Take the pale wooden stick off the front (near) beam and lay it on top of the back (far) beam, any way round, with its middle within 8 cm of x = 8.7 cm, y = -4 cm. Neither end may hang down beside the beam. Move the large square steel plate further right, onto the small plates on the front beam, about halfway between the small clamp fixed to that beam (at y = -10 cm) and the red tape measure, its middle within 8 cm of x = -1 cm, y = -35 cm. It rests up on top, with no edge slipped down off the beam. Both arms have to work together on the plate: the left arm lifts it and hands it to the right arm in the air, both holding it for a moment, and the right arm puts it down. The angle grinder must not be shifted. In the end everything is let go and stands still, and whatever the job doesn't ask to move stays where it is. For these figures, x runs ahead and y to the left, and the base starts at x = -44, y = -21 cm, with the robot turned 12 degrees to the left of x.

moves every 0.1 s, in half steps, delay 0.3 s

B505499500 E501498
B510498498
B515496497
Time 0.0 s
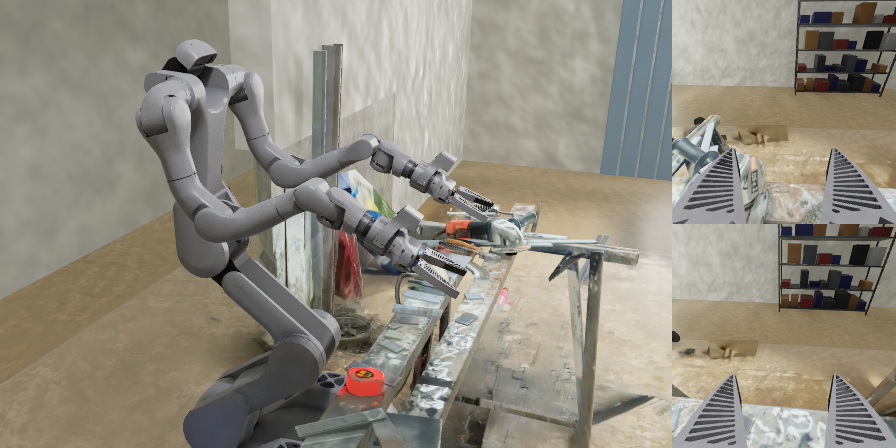C518 R575657622584545472469498405119e430634681 L614650729586541469466500406119e469633791 E500539

B518495497
B520494497
B521494497
B521494497
B521494496
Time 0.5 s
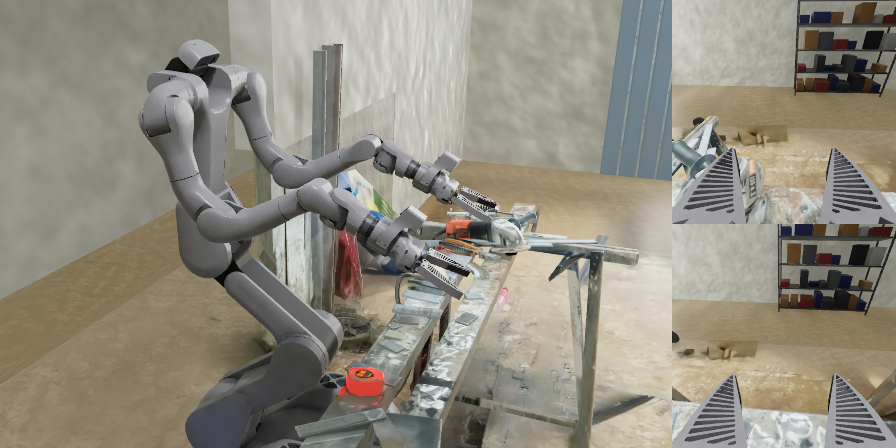C518 R578657620584545471469498405119e433634680 L617650727586541469466500406119e472633789 E500539

B521494496
B521494496
B521493497
B521493497
B521493497
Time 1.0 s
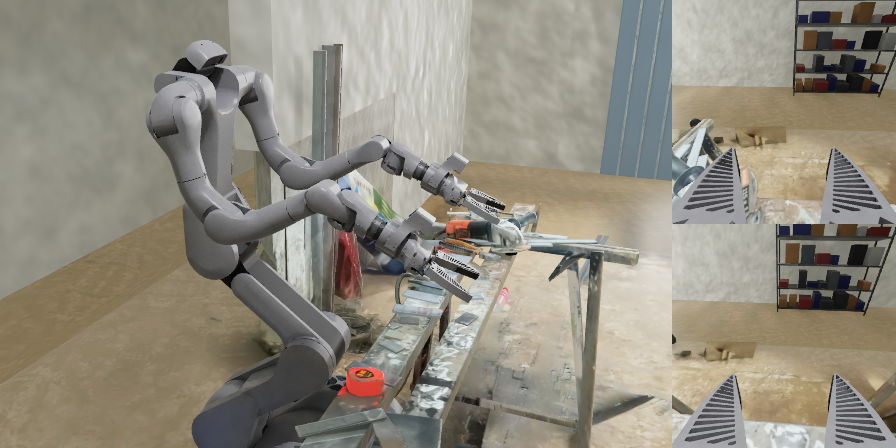C518 R582657616584545471468498405119e438634677 L623650722585541468465500406119e478633786 E500539

B521493496
B521494496
B521494496
B521494497
B522494497
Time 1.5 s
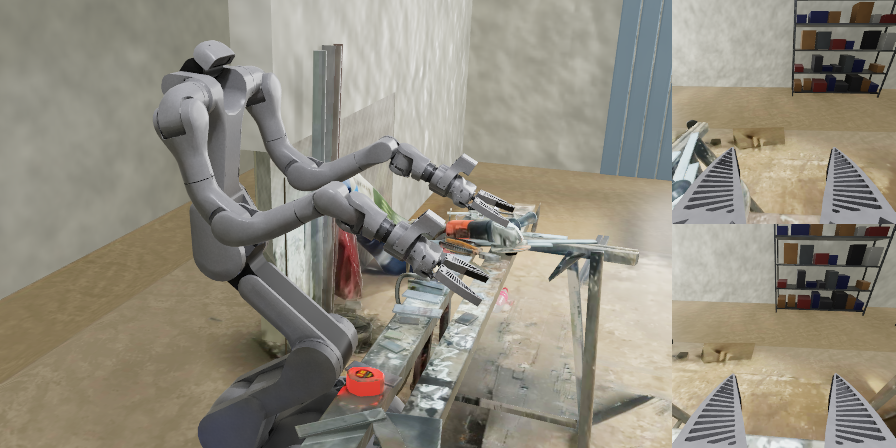C518 R587657612584545470467498406119e443634674 L628650717585541467464500407119e484633783 E500539

B522493497
B522493496
B521493496
B521493496
B521494497
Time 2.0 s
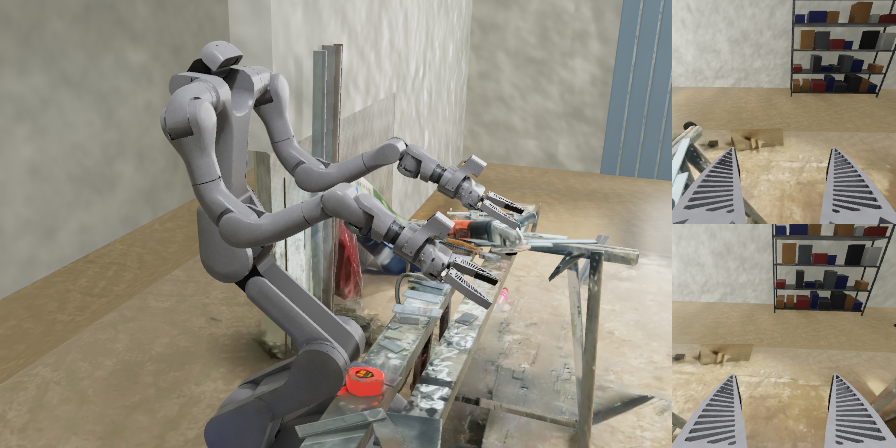C518 R591657608584545469466498406119e448634671 L633650714585541467464500407119e489633780 E500539

B521494497
B521494497
B521494496
B521494496
B521493496
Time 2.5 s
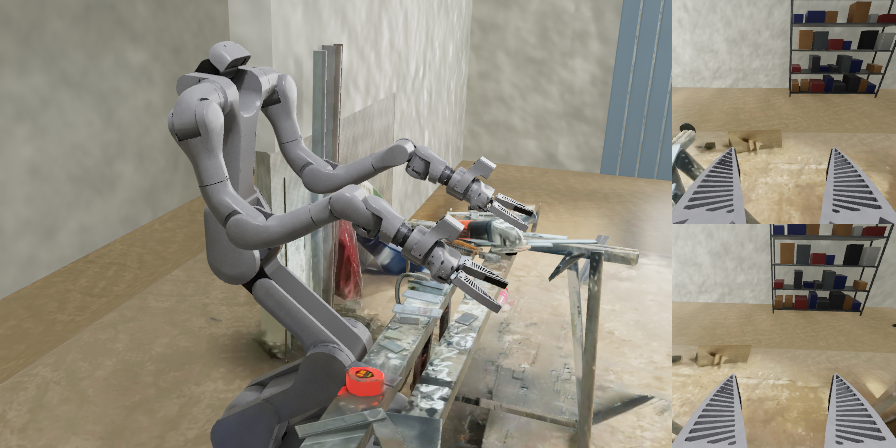C518 R596657603583545469465498406119e453634668 L639650708585541466463500407119e496633776 E500539

B521493497
B522493497
B522494497
B522494496
B521494496
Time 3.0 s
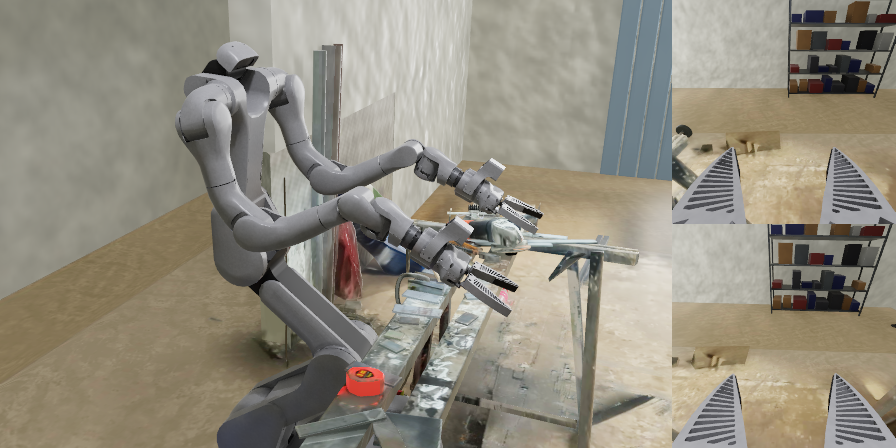C518 R600657599583545468465498406119e458634665 L644650704584541465462500408119e502633773 E500539

B521494496
B521493496
B521493497
B521493497
B521493497
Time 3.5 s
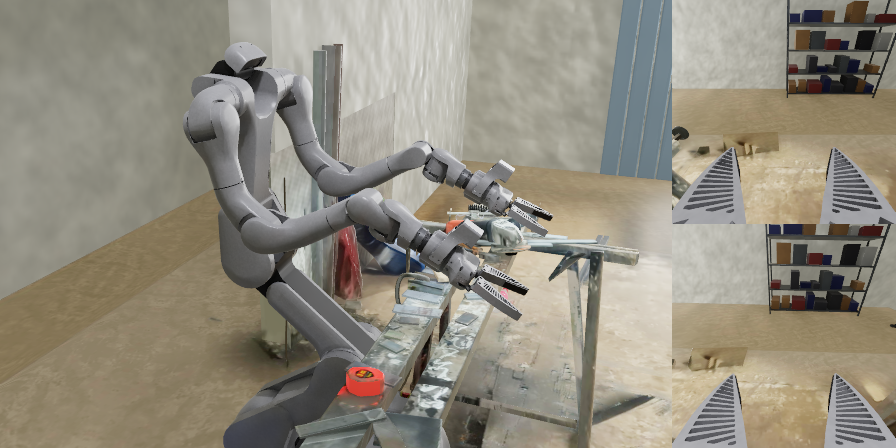C518 R605657594583545467464498407119e463634662 L649650699584541465461500408119e508633769 E500539

B521494496
B517495497
B512496498
B507497499
hold
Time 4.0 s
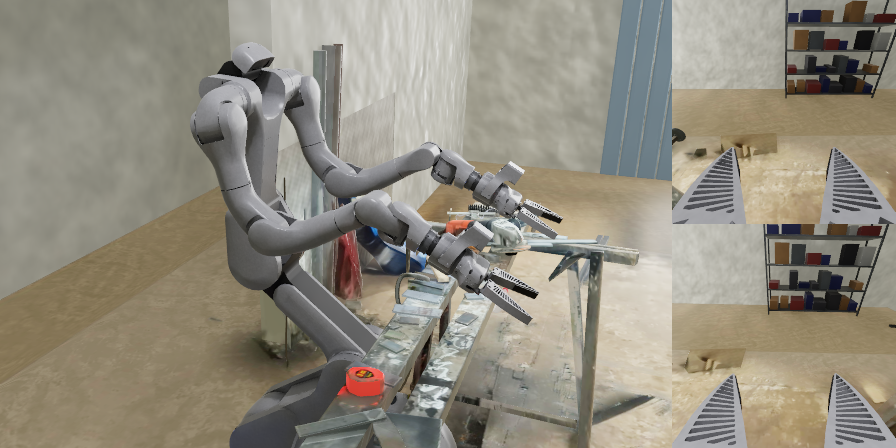C518 R609657590582545466463498407119e467634659 L655650694584541464460500408119e513633766 E500539

hold
hold
hold
L482506503506506504460
L462512508514514509460
L436522517524522516460
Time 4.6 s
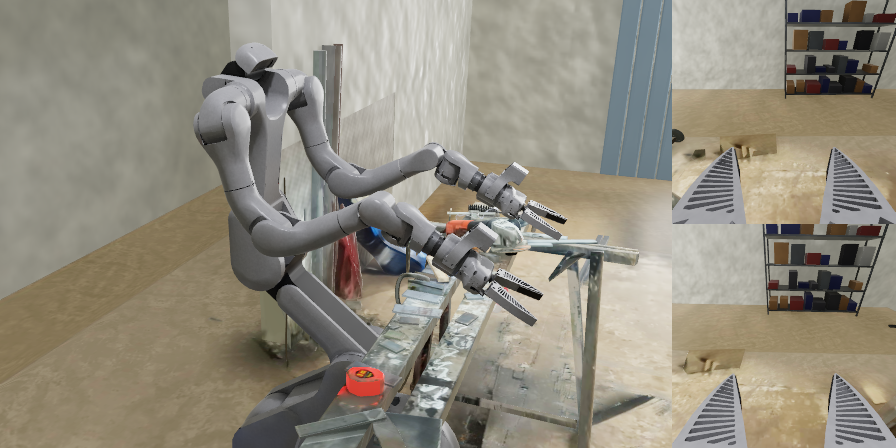C518 R610657589582545466463498407119e469634658 L656650693584541464460500408119e516632766 E500539

L419526524530528520482
L410524527535532523490
L408526534534536521500
L452510530522520513500
L454512542529516514500e582350609
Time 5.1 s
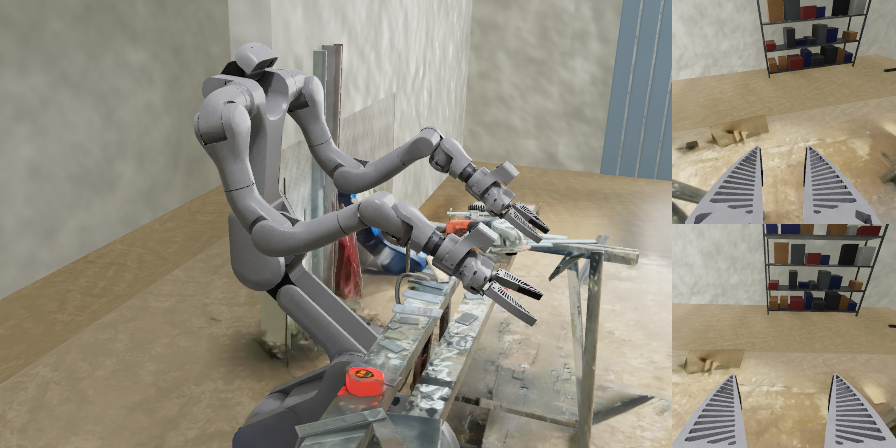C518 R610657589582545466463498407119e469634657 L637657695567561458441510420057e522626777 E500539

L428518542539524521500e596304595
L401526559548534528500e598272579
L388528581556538532500e593254555
L392522601558538531500e581254524
L415504605553534526500e564276492
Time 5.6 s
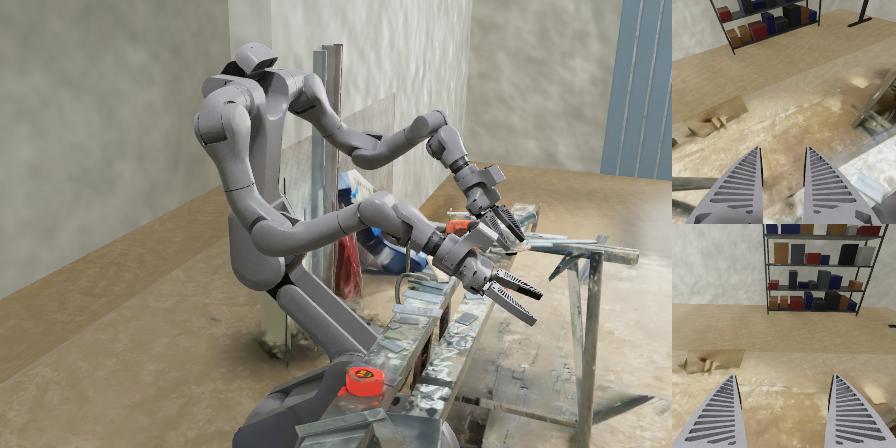C518 R610657589582545466463498407119e469634657 L618663692547576456422514439057e535603793 E500539

L423492582546534525500e550306458
L420488558542536524500e541334430
L427482538539534521500e532362412
L436480519533534517500e523394402
L468478500521526509500
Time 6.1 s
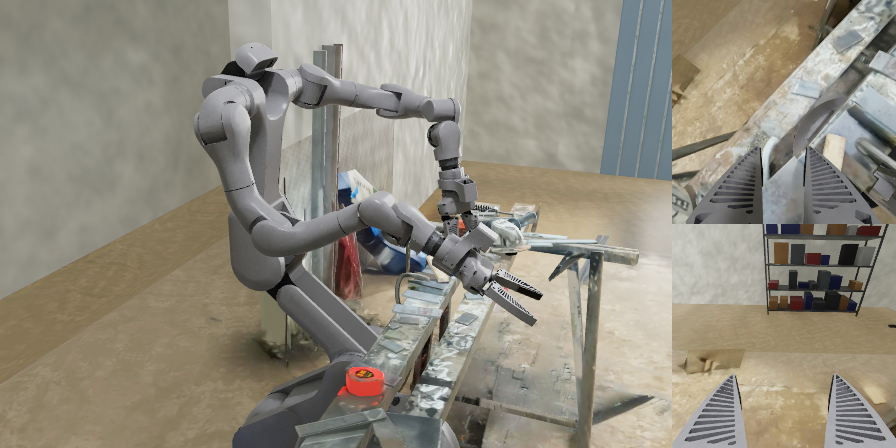C518 R610657589582545466463498407119e469634657 L588676708513598482404508473057e549566790 E500539

L478488494513518506500
L490496496507508501500
L501496497e500484485
L504496499e500486494
L508492493
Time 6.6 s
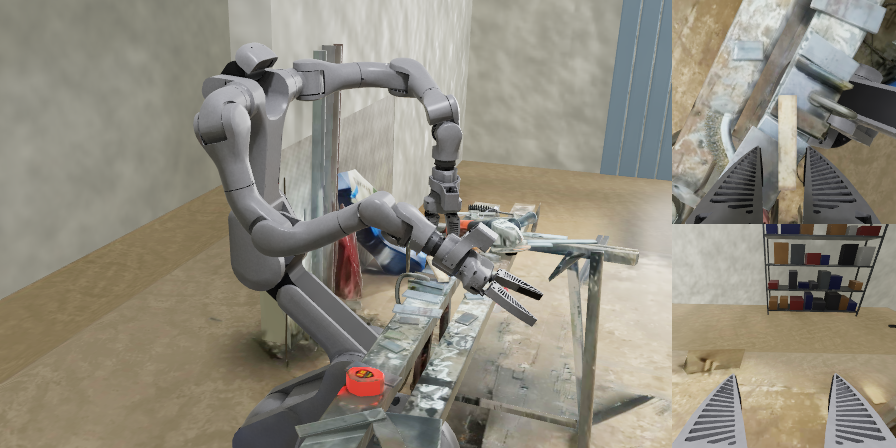C518 R610657589582545466463498407119e469634657 L576675712500600500400500494057e554550775 E500539

L506496493
L505498496
hold
hold
hold
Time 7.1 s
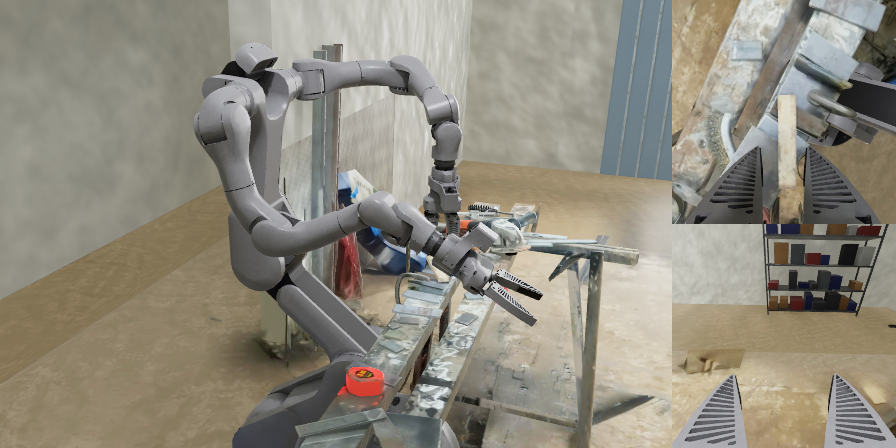C518 R610657589582545466463498407119e469634657 L577674712500600501400500493057e554548774 E500539

hold
L496518500
L491532499
L486538501
L489524500e500488485
L493520499e499478481
L513506488
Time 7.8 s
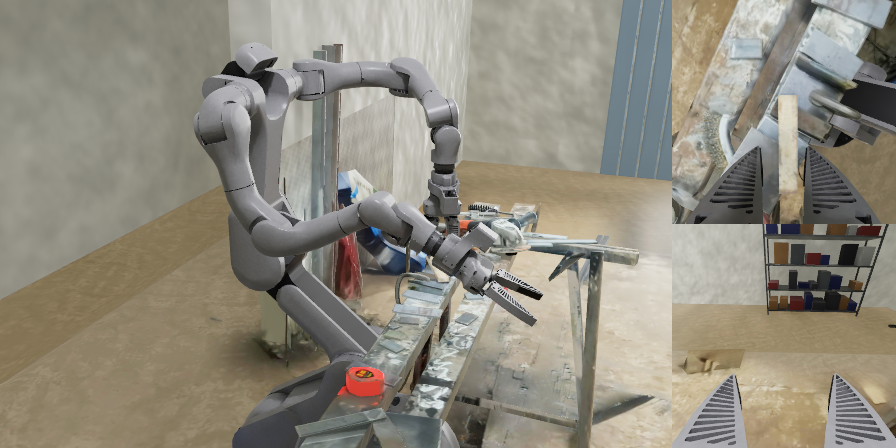C518 R610657589582545466463498407119e469634657 L576679712501600500400501493057e554549773 E500539

L506510493
L499516498
L496518501e499486481
L496514501e497476477
L511500489
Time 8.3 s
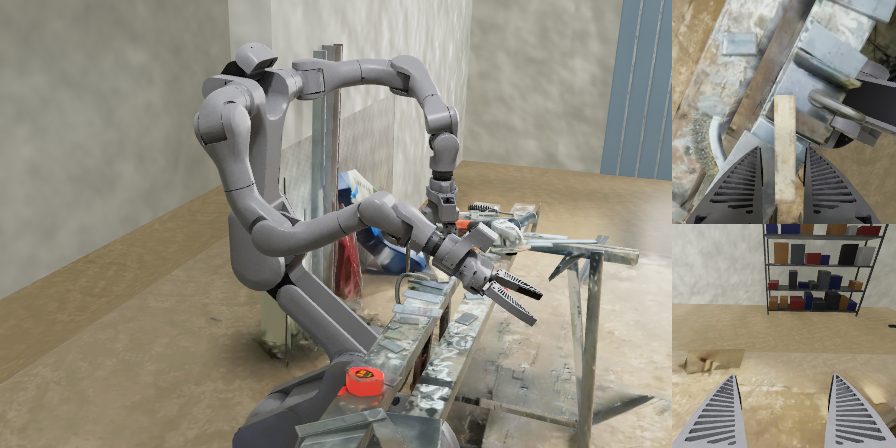C518 R610657589582545466463498407119e469634657 L576683712501600500400501493057e554548770 E500539

L510504492
L502508499
L500506500500500500460e499490487
L501504502500500500460e498490490
L506494493499502498462
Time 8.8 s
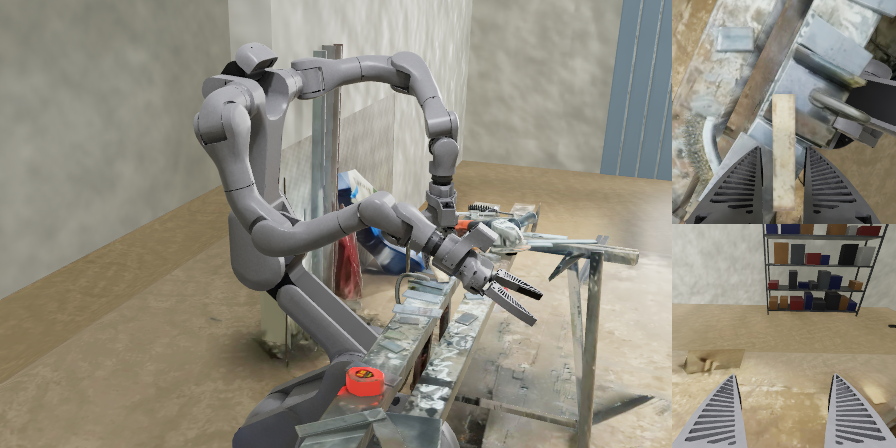C518 R610657589582545466463498407119e469634657 L575685712500600500400500493057e554546767 E500539

L501498497500500500472
L499500498500500500472
L499502503500500500472
hold
hold
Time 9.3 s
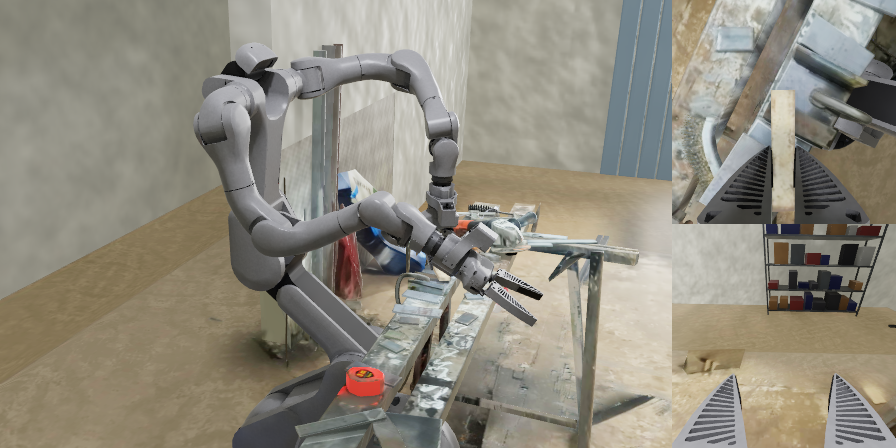C518 R610657589582545466463498407119e469634657 L575686712500600500400500493029e553544766 E500539

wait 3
L501478497
L502456495
L528452463500516500490
L555460433500530500490e489466423
L577478407499538498490e487486393
L586488392499542496490
L578500393499542498490
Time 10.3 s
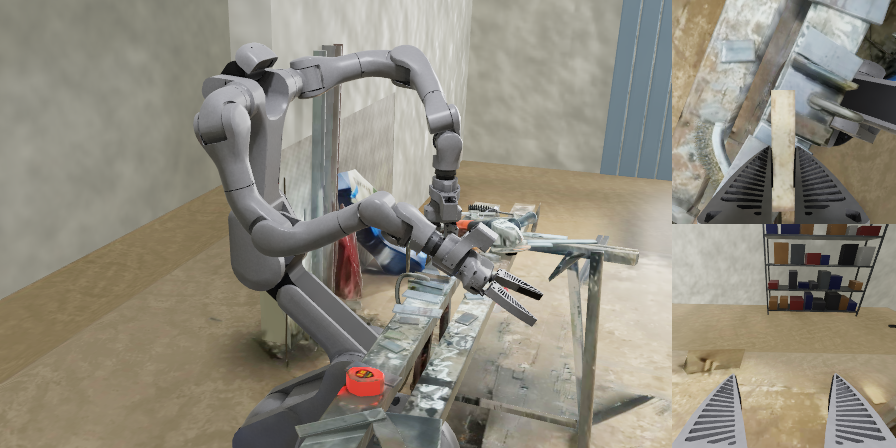C518 R610657589582545466463498407119e469634657 L579680707499600501400499503029e552542760 E500539

L570506399498540501490
L549520424498530501490
L531536449500520500490
L512542476500510500490
L502542488
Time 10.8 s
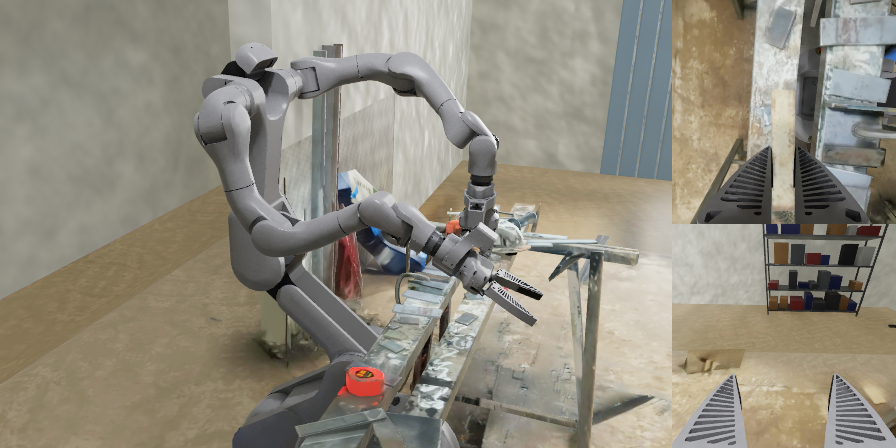C518 R610657589582545466463498407119e469634657 L599679684500600500407501535029e548547736 E500539

L501532497
L502522499
L503510501
L503504501
hold
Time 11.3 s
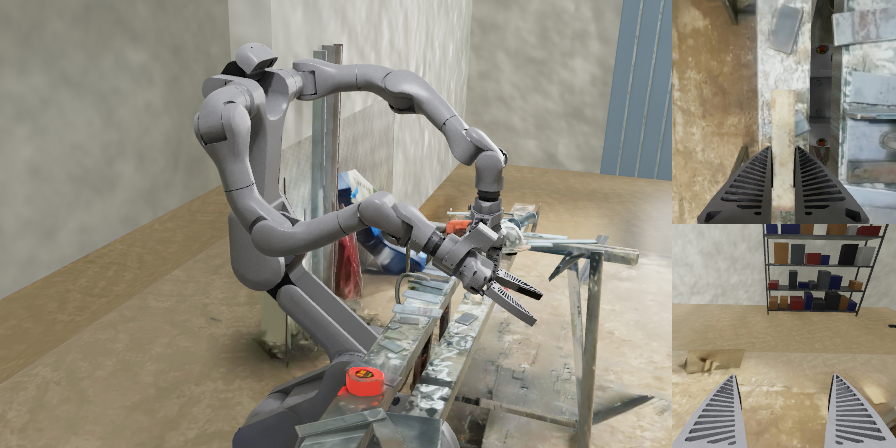C518 R610657589582545466463498407119e469634657 L600687680500600500408500539029e546556729 E500539

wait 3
L503498501502500499526
L502498499500500500526
L500476500500500500524
L500456500500500500505
L493440525502502499540
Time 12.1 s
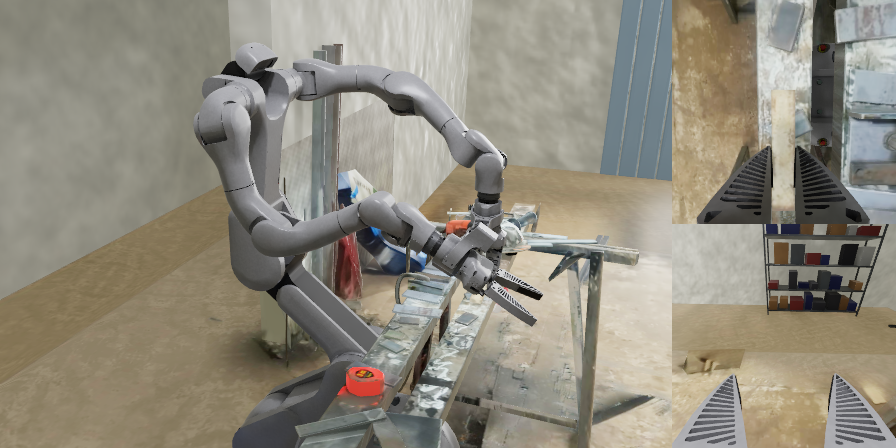C518 R610657589582545466463498407119e469634657 L601688680501600500408501540048e546555730 E500539

L481440550502502499540
L477462587501504497540
L471484611502506495532
L462494621502506495521
L461494617502506495508e508458617
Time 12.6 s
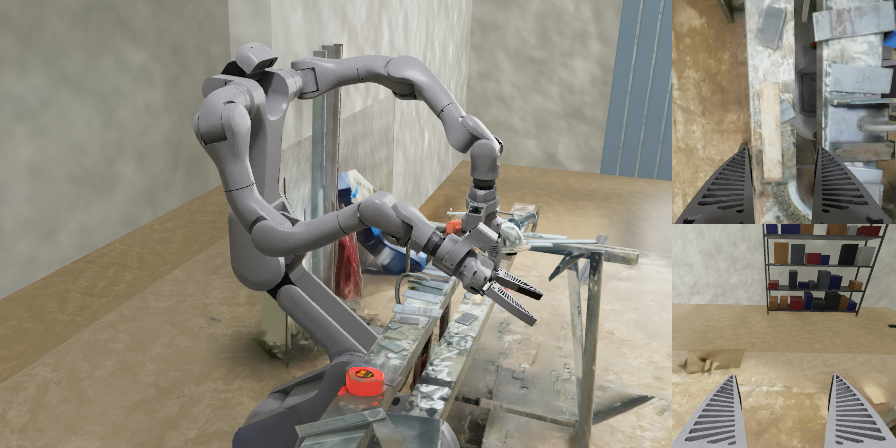C518 R610657589582545466463498407119e469634657 L597679690502600501410501543098e548545741 E500539

L468494610500504496500e503470609
L469498605501504497500
L480496575
L486492546501502497500
L495494519
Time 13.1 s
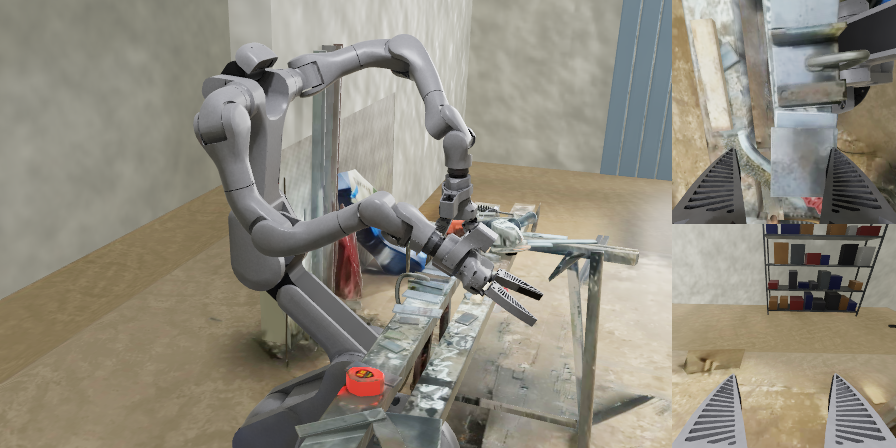C518 R610657589582545466463498407119e469634657 L587680720505600504412502548118e551535764 E500539

L502494506
L506496500e499502509
L504496500
hold
hold
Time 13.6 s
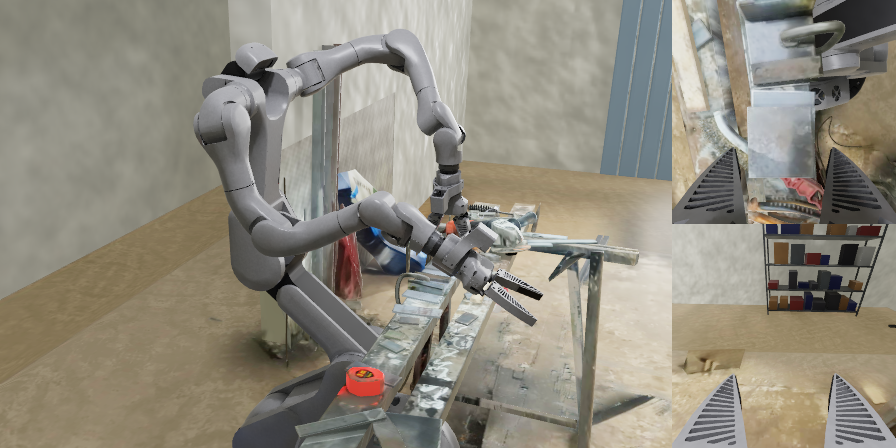C518 R610657589582545466463498407119e469634657 L586679725507600504413504549118e550533771 E500539

hold
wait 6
L500516496
L499528492
L501532493
L500528496
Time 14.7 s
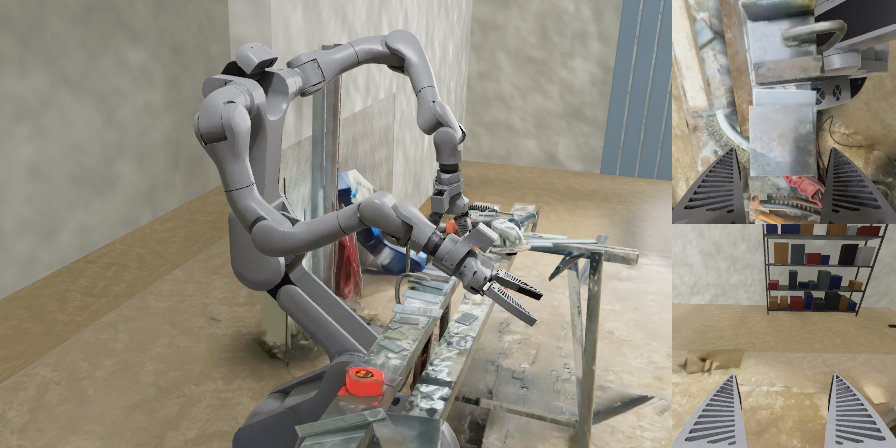C518 R610657589582545466463498407119e469634657 L585680725506600505413503549118e550534772 E500539

L501522497
L502518499
L501516497
L501514497
L503514497
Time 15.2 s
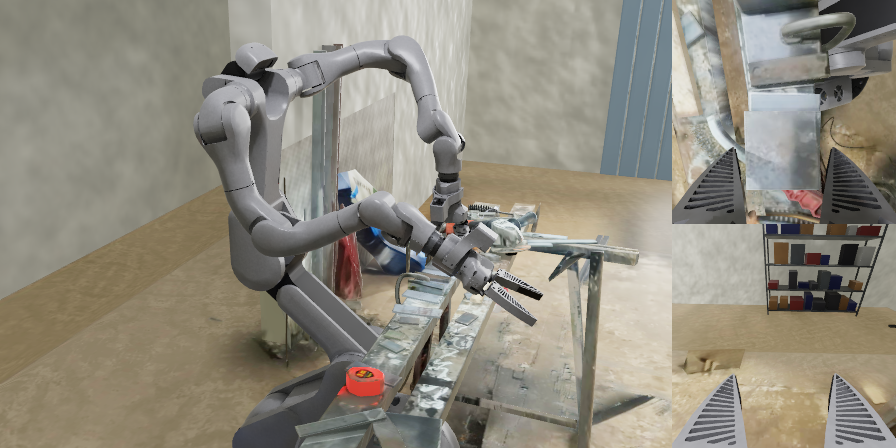C518 R610657589582545466463498407119e469634657 L585686725506600505413503549118e551538769 E500539

L503514497
L503510497
L503506497497500499460
L501504497497500499460
L491506504501500502460
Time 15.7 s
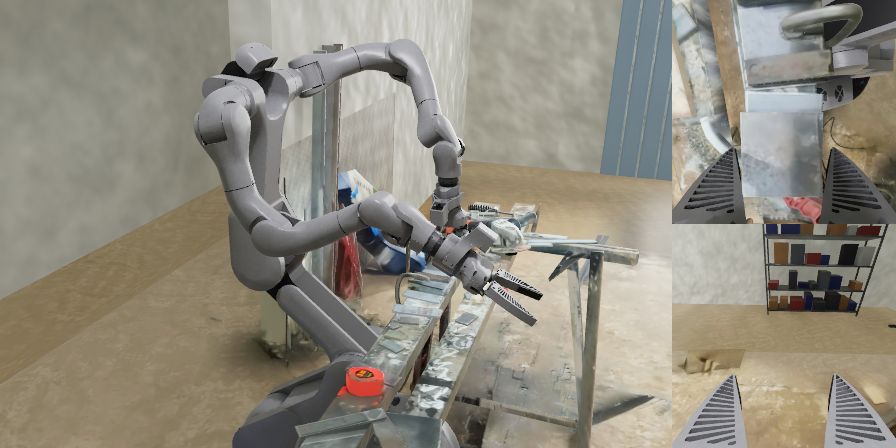C518 R610657589582545466463498407119e469634657 L585689725506600505413503549118e552539769 E500539

L491504504501500504460
L493502503501500502460
L493504503
L493504503
L493504503
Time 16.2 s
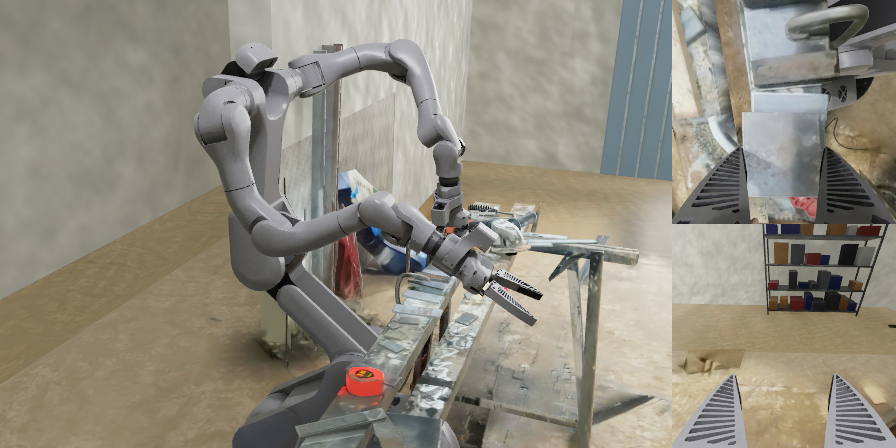C518 R610657589582545466463498407119e469634657 L586688724507600504413505549101e552539769 E500539

L494502502
L494502502
L494504502
L494504502
L494502502
R479502513491496499460 L494482502
R458504525480490497460 L494462502
R425512545466484496460 L501442497
R401518555456480498464 L503432497
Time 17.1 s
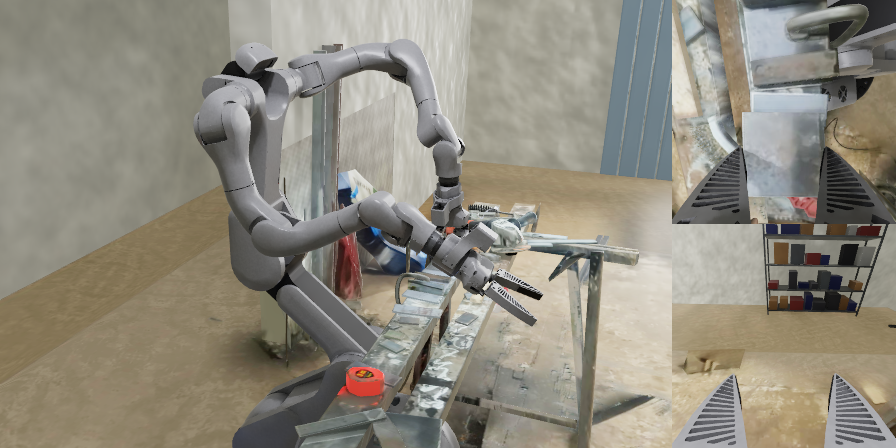C518 R609657589583545466463498407110e466635657 L586688724507600504413504549101e552539769 E500539

R384524566452476498473 L496434480
R379526570449474497494 L488440464
R377528575447474497500 L475462437498500501490
R378528577447474497500 L464484420
R378526579448474499500 L459498413499500503490e510520449
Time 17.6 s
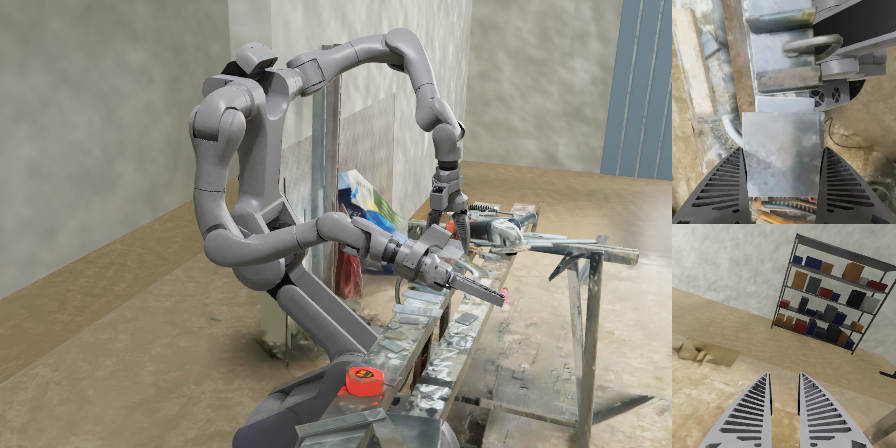C518 R587657603591527468479463410038e430642656 L583674721506600504413504549101e549532769 E500539

R377526581450474498500 L458504416e510526449
R378526583450472498500 L454510422500498504490
R379528581450472498500 L452510418
R383526579449474497500 L457506414499500503490
R388528581449474497500 L457506414
